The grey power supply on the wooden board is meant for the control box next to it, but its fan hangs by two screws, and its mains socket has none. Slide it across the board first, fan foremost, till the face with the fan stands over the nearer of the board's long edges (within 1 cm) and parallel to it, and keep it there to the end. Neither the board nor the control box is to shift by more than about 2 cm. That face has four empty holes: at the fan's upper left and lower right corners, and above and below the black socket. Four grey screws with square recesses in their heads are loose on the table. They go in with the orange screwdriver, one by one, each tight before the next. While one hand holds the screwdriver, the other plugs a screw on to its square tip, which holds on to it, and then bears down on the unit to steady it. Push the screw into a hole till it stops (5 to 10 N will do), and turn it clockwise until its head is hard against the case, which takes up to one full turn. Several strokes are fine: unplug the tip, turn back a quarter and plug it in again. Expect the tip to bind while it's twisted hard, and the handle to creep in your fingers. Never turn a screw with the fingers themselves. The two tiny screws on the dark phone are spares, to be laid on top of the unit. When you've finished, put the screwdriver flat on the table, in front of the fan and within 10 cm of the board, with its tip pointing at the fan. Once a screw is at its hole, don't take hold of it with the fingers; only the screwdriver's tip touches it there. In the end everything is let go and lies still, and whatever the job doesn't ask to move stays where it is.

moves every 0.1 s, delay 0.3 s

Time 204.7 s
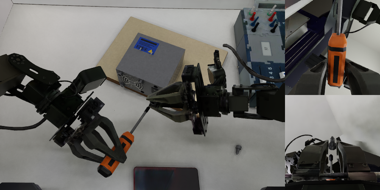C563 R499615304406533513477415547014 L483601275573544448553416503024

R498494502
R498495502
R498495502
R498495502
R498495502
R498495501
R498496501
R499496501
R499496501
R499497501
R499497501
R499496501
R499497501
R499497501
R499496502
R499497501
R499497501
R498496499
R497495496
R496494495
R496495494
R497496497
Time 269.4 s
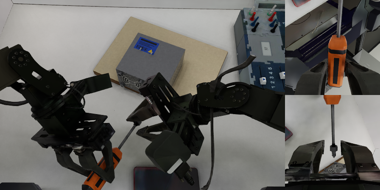C563 R493614293429569513552564443029 L479599268546572448576438481024

R500499503
R512496510
R525492517
R526491519
R515492523498498499500 L502514507502499498490
R503492526496494497500 L503527515505499496490
R499492532495492495500 L504536519506498495490
R496496534495492494500 L504537520506498495490
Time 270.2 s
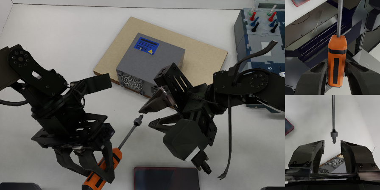C563 R499612297429570512553563443029 L479600268546572448576438481024

R493501535494491492500 L504538520506498495490
R492504535493491492500 L504538520505498495490
R495507534493491491500 L504538520505498495490
R498509535493492491500 L504538520505497495490
R500511535493493490500 L504537520506497494490
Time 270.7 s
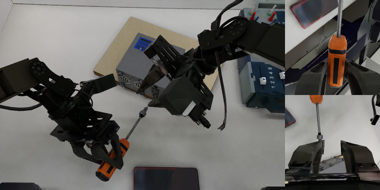C563 R498612308436576496566552446029 L481614276553572455571434477024

R504513535493494490500 L504537519506498494490
R506515534493494489500 L504536520505498495490
R508516533493494489500 L504534518505498496490
R512518533493495488500 L504526518504498497490
R514520533493495488500 L505518518503499497490
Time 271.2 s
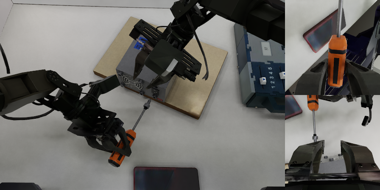C563 R497619320450584477579534450029 L483630285561571463566430473024

R515519530494496489500 L506511517503499497490
R515518527495497490500 L505505514502500498490
R515516523497498491500 L504501511
R513514520497498492500 L503498509
R511510517498499494500 L502498506
